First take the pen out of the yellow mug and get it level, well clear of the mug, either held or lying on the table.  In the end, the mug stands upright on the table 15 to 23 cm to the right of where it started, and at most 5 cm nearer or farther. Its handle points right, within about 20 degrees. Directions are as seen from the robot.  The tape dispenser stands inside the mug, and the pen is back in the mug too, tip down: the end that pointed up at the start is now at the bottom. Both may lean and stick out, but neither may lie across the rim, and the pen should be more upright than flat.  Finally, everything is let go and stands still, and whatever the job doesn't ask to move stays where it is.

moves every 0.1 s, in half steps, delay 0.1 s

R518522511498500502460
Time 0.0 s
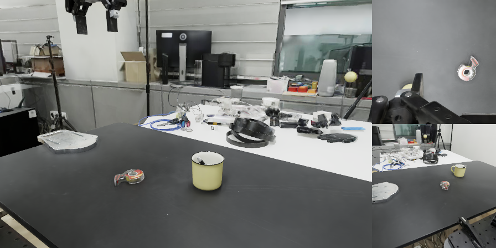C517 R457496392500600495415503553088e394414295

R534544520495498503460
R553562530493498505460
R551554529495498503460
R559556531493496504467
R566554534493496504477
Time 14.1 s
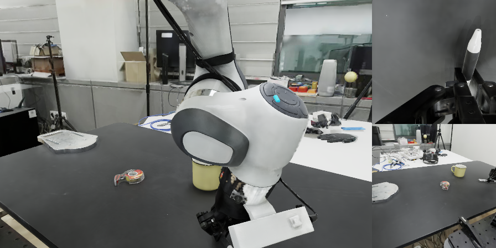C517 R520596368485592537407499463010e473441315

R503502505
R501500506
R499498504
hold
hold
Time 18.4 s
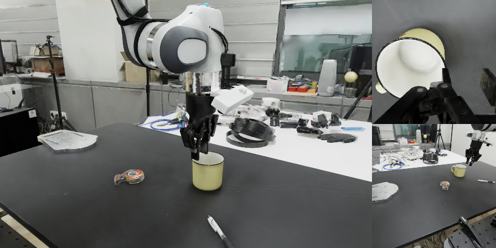C517 R511568411501599510443509419036e450426342

R509512525491498496500
R511514522491498498500
R509516523491498498500
R510516520491498498500
R511518516491500498500
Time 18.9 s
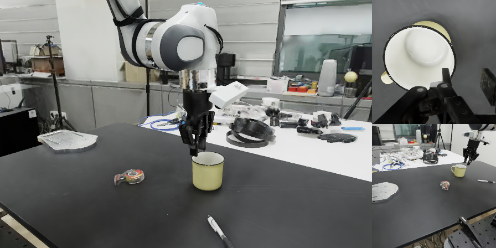C517 R510568415503600509446509416036e450426344

R513516512491502498500
R512516508494502499500
R513516506494502499500
R513516504494502499500
R513516504494502499500
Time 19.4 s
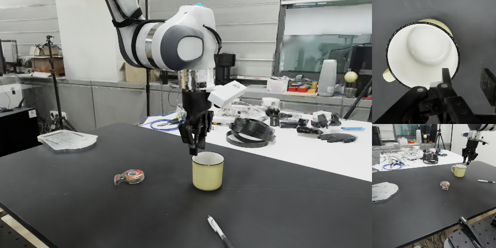C517 R510568416504600508447509416036e450427345

R509514506494502501500
R505512507
R503506505
hold
hold
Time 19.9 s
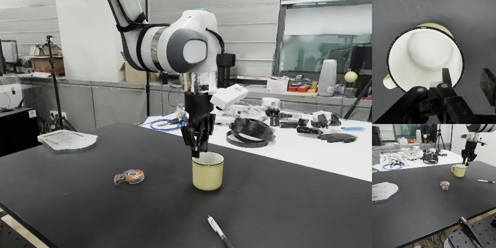C517 R511571417503600506446507416036e451429346

R499496496
R497496496
R497496496
R497496496
R497496496
R497496496
R497496496
R497496496
R497496496
R497496496
R497498496
R497498496
hold
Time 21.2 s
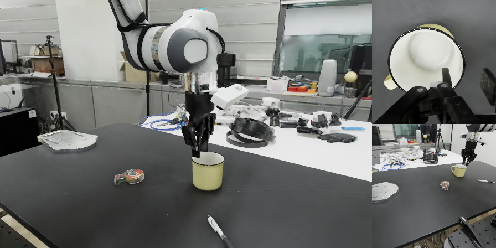C517 R512570417503600506446506416036e451429346

hold
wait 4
R502522502
R502538502
R503550504
R507548507
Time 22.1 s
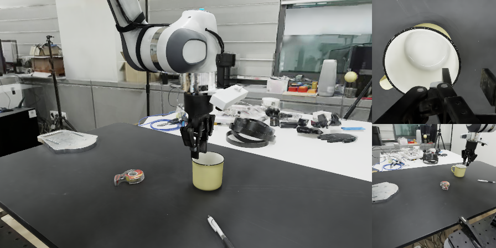C517 R511571415503600505446505416036e451429346

R510548510
R511544514
R513542516
R514540518
R514538518
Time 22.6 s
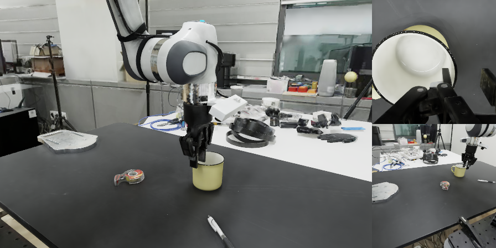C517 R510577414502600504446505416036e454432348

R514536520
R514536520
R514532522
R514526522
R514522522
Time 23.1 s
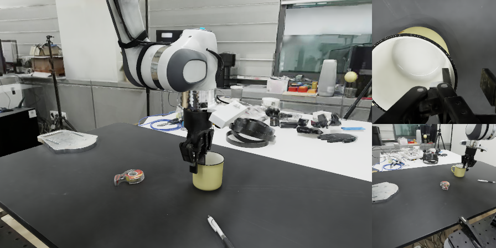C517 R510581414501600505446505416036e456434349

R516518519
R516516519
R511516516
R506512511
R503508505
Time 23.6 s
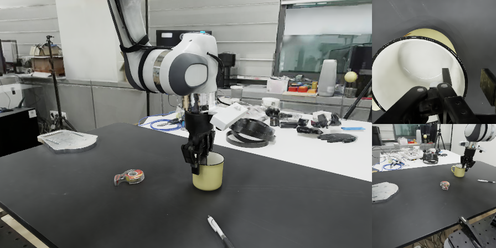C517 R511582416503600505446506416036e457435350

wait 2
R500494498
R500494498
R498496498
R497496496
R497496496
R497496496
R497496496
R497496496
R497496496
R497496496
R497496496
R497498496
